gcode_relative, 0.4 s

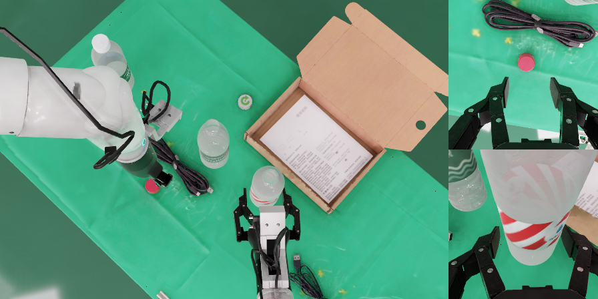R 517 47 38, 63 56 -54, 66 -75 0, 75. L 384 236 107, 0 0 -100, 16 -99 0, 52. Camera 311 -18 1181, 19 16 -97, 64 -77 0

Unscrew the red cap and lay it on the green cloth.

T1 G91 G1 X-21.2 Y-16.8 Z19.9 A0.0 B0.3 C0.0 S92.0
T2 G91 G1 X0.0 Y0.0 Z0.0 A0.0 B0.0 C0.0 S52.1
